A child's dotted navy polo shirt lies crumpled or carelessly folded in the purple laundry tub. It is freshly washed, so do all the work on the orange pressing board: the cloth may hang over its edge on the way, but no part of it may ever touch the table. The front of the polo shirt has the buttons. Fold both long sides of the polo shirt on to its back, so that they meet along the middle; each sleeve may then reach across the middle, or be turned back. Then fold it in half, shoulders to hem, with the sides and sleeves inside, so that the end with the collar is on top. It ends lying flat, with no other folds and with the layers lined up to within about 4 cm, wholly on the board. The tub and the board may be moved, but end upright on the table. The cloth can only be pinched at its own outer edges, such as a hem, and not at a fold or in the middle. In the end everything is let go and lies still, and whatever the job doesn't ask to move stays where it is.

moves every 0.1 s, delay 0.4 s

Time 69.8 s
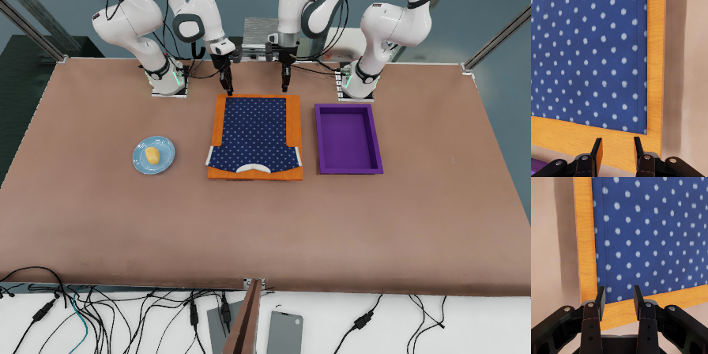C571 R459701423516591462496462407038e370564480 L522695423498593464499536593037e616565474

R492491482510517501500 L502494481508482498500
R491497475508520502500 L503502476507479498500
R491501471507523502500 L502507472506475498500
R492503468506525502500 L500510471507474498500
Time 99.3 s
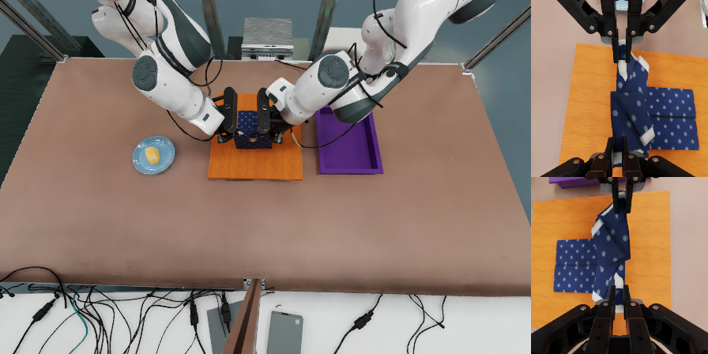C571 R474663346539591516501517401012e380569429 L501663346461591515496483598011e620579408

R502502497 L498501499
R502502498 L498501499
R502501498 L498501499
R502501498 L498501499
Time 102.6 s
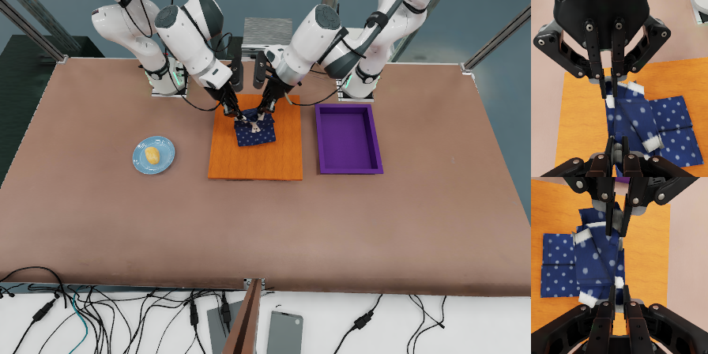C571 R477666365539591484506481402012e377563456 L494662369454588492506512599012e612566444

R483511528479501501490 L526520509476495497490
R483513525478501501490 L525522507475494497490
R484511517480501501490 L524521503479494497490
R483516520480502502490 L525526507478494497490
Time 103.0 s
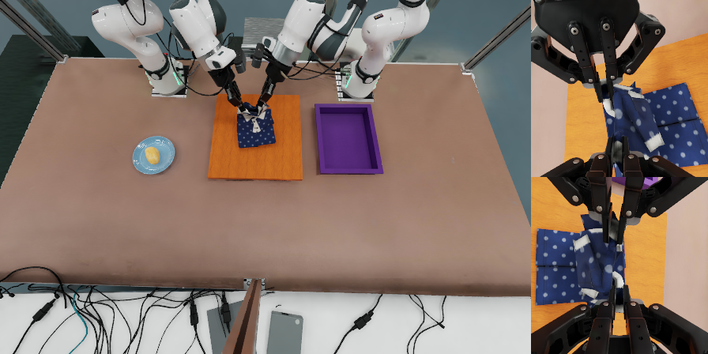C571 R478672379541584465507459409012e378563468 L494670383457584468509539592012e603567469

R484517521479502502490 L524528507476493497490
R484512514481502502490 L525523499479493497490
R484514514480503501490 L525525499478492498490
R484514514480504501490 L524526499478492498490
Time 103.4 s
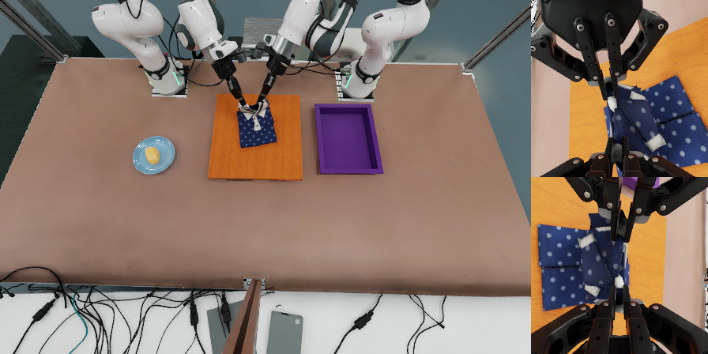C571 R478678389541578453508445417012e382566479 L494675392456578456511553584012e600572482

R485516516481505500490 L524527500480491499490
R485516516482506499490 L524528500480490500490
R486514510483507498490 L524525496482489501490
R488512505483508497490 L523523493483489502490
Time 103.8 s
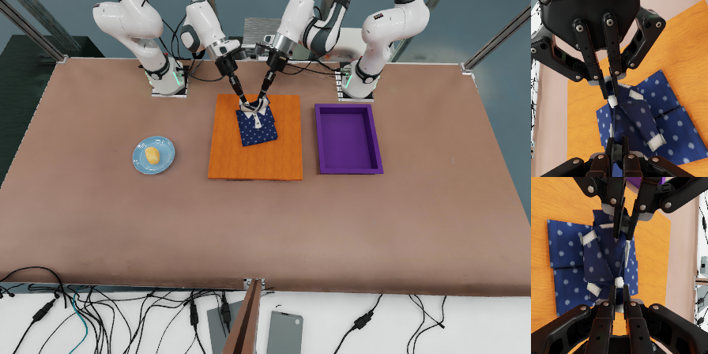C571 R477686398541573445510436424012e390572492 L494683402456573447511563577012e596580496

R489511498485508496490 L522521488484489502490
R491510494487508496490 L522524483487488501490
R494505492490506497490 L521521478490489500490
R495505488492505497490 L521519471492489500490
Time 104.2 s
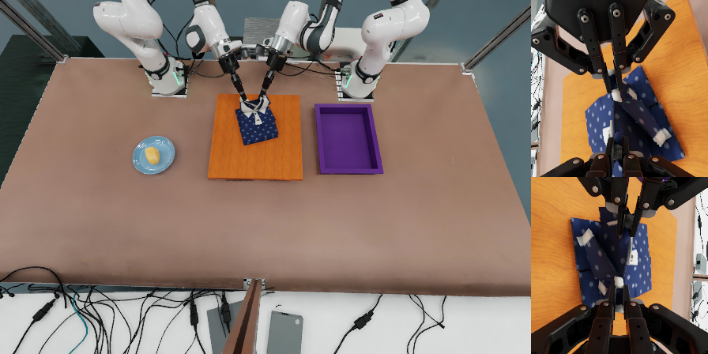C571 R476695408538568437509430429012e394584508 L495692411458567439509570571012e594593511

R496505485494505497490 L520515467493490501490
R496504484496505497490 L520514466494490501490
R497503483497504497490 L520513464495491500490
R497501482497503498490 L519512463495492500490
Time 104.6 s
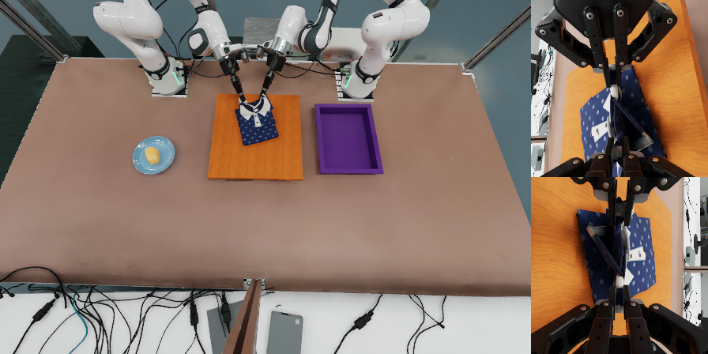C571 R474700410537561430503424435012e395597520 L495697414459561432504575566012e595606521

R498499482497503497490 L519511462495492500490
R499497484496502497490 L519509461495492500490
R499496485496501497490 L519509460495492500490
R499494485496501497490 L519507461495493500490
